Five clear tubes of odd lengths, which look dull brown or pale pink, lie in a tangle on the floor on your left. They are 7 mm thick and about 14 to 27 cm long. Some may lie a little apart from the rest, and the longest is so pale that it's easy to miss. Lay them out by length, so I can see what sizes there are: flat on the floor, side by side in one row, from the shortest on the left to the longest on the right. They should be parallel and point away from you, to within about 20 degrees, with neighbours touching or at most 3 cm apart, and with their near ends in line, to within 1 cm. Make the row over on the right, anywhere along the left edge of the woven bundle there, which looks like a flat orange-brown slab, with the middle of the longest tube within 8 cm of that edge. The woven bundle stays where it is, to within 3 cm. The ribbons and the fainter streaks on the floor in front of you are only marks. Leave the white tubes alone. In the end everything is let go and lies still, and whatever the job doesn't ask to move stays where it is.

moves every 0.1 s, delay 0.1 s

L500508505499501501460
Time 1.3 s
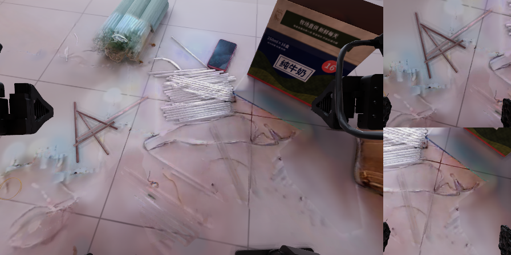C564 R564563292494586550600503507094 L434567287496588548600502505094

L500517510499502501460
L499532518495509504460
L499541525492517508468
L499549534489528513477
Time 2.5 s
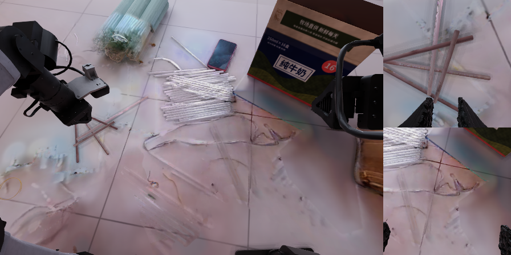C564 R564563292494586550600503507094 L430613307501599511571507430024

L499536509498518503500
L501531503499511502500
L502530498498507502500
L502521498497505501500
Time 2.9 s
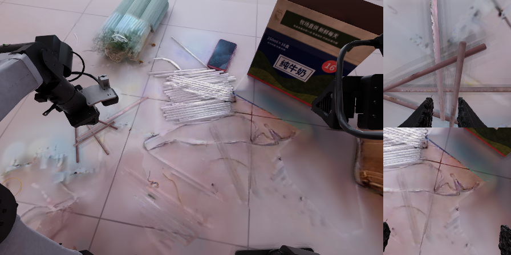C564 R564563292494586550600503507094 L429623310500599510559508419024

L502513497497504501500
L502508497497503500500
L502507494496503500500
L502507493496503500500
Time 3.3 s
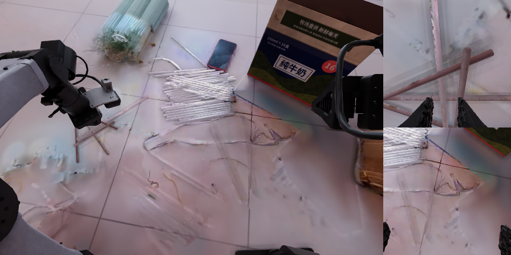C564 R564563292494586550600503507094 L429625311500599512557510419024

L503507492495503500500
L502507492496502500500
L502506493496502500500
L502504493497501500500
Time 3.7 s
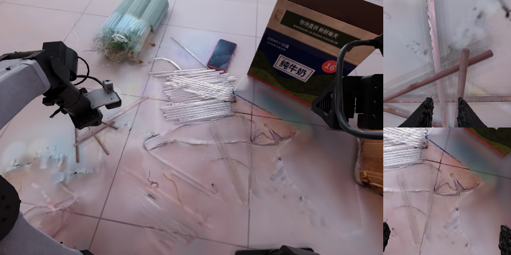C564 R564563292494586550600503507094 L429627311500599510556509417024

L501501496
L501500496
L500500497
L500500497
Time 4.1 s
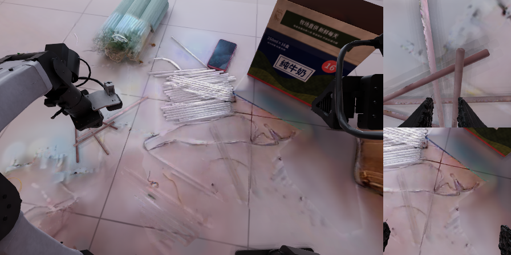C564 R564563292494586550600503507094 L429627310500600509555508417024

L500499498
hold
hold
hold
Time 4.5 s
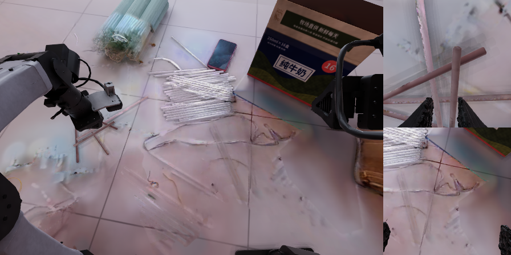C564 R564563292494586550600503507094 L429627309500600508555507417024

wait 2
L501504497499500500500
L503508493497499499500
L504514493495499499500
L503517495494499499500
L503519497494499499500
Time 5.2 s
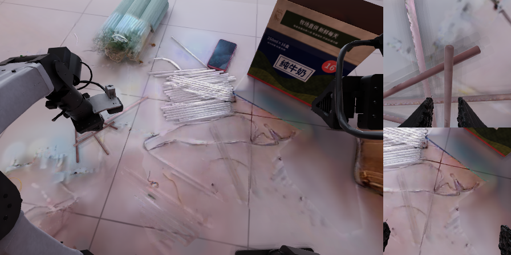C564 R564563292494586550600503507094 L430629308500600505555504416024

L502518498495499499500
L501510499497498499500
L500504501
L500501502
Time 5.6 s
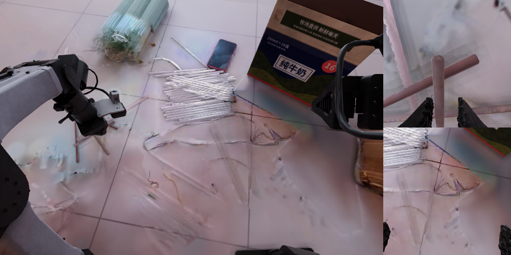C564 R564563292494586550600503507094 L430634307501600499555499416024

hold
hold
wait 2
L500499502
L500498502
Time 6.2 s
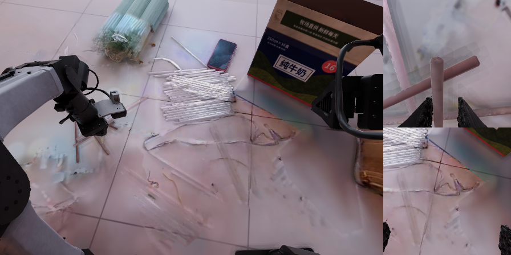C564 R564563292494586550600503507094 L430635306501600499555498417024

L500498502
L500498502
L500498502
L499498502
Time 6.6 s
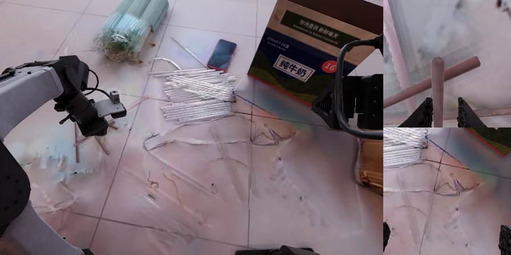C564 R564563292494586550600503507094 L430635306501600499556498417024

L500498502
hold
hold
hold
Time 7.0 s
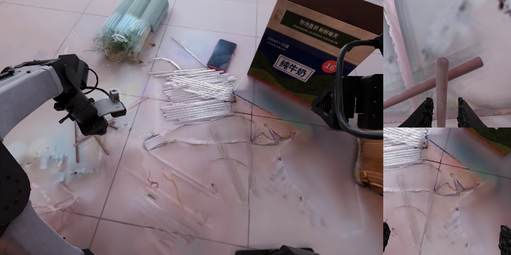C564 R564563292494586550600503507094 L430634307501600499556499417024

hold
L500500500500501500482
L500500500500501500482
L500500500500501500492
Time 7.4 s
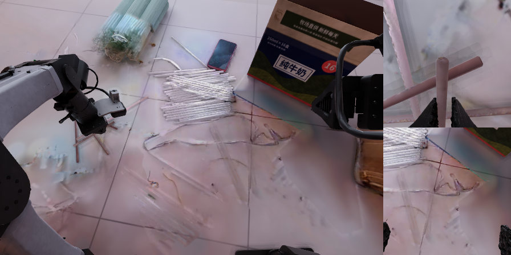C564 R564563292494586550600503507094 L430634307501600499556499417006

hold
hold
hold
R495504500500500500460 L500490500502500501505
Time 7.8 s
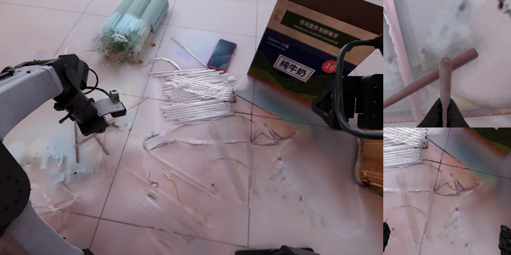C564 R564563292494586550600503507094 L430634307501600499556499417006

R490508501500500501460 L500481500504500501500
R483515502498501504465 L500460501507500501500
R477517502499501506485 L501439502511499501500
R470519503497503514492 L517421503508493496500
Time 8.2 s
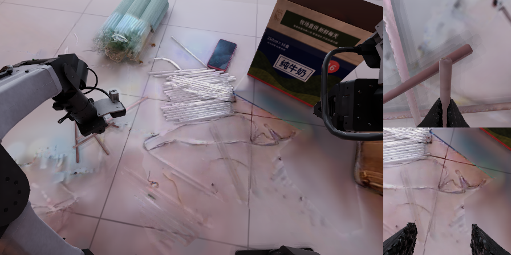C564 R561567292491588546600506508044 L430631306501600499556499417006

R465522503495504520500 L534414500502487490500
R457524505493503528500 L563439494493481478500
R448529506490502533500 L585467484485476467500
R443532507488500537500 L598494477476475457500
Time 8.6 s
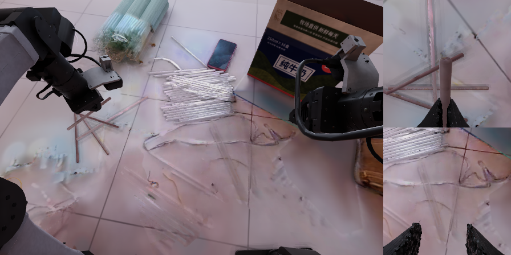C564 R551577292475589539596527502040 L444606311512599507565498424006

R440534508486498539500 L603504481473474452500
R440532508486496540500 L604503488469472450500
R439529508487495540500 L606498492466471450500
R439526507489493539500 L601497492465473455500
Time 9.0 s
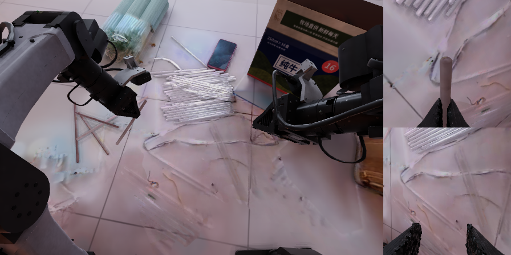C564 R538589294449582526584554496040 L470607308547588492570457443006

R440524507490492538500 L595497494466475460500
R444520507493493531500 L581496498473480472500
R448517507496494525500 L569494503479484481500
R454513506499497517500 L552495505483489490500
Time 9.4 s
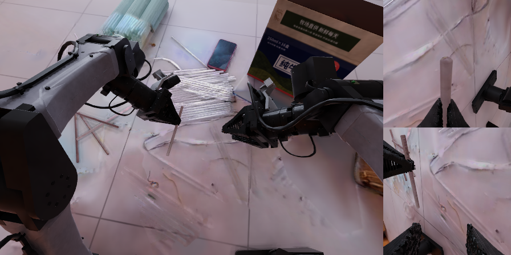C564 R521602295424564512564577492040 L499607306574564480560424477006

R459511506500498512500 L540497505485491495500
R466510506500500509500 L524498506489493496500
R471510507500500507500 L514495508495495496500
R477508505499500506500 L507493507498496495500
